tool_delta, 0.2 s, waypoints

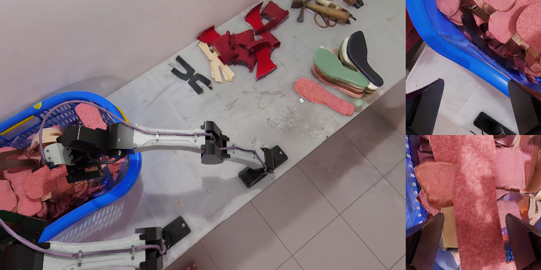R -387 851 180, -79 57 -21, -34 -12 93, 82. L -450 744 -39, -63 74 23, 34 0 94, 87. Camera 1074, 0 95 31, 100 0 0

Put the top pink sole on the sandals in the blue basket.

R506502495499503499501 L500500500
